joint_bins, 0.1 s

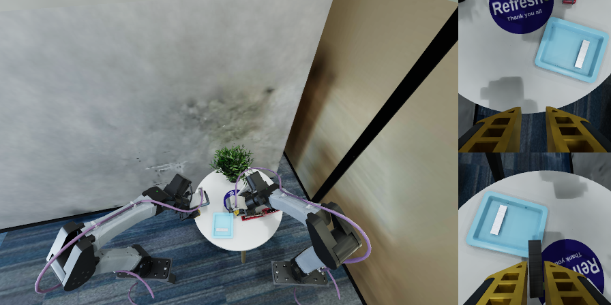R joints 33 88 49 -27 -34 -67, 223 -56 79, -3 65 -76, 96 23 17, 12. L joints -35 74 47 -39 15 33, 212 111 100, 18 -44 -88, -94 -34 -2, 20. Camera -110 -50 884, 64 3 -77, 3 -100 -2

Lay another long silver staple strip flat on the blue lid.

139 126 122 140 135 147 12 127 128 128 128 128 128 51
